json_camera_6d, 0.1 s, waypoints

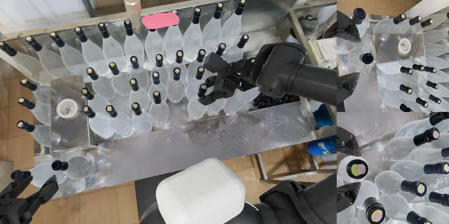R 131 -73 836, -47 16 87, 31 -89 33, 52. L -349 183 578, -2 -30 95, 100 -4 0, 60. Camera 944, 0 -29 -96
{"right": {"position": [0.131, -0.073, 0.836], "rotation": [-0.830, -0.421, -0.365, 0.307, -0.892, 0.332], "gripper": 0.052}, "left": {"position": [-0.349, 0.183, 0.578], "rotation": [-0.040, -0.953, -0.299, 0.999, -0.043, 0.003], "gripper": 0.060}}

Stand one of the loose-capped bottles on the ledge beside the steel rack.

{"right": {"position": [0.130, -0.074, 0.837], "rotation": [-0.830, -0.419, -0.368, 0.306, -0.894, 0.328], "gripper": 0.000}, "left": {"position": [-0.349, 0.183, 0.578], "rotation": [-0.035, -0.956, -0.292, 0.999, -0.038, 0.005], "gripper": 0.060}}
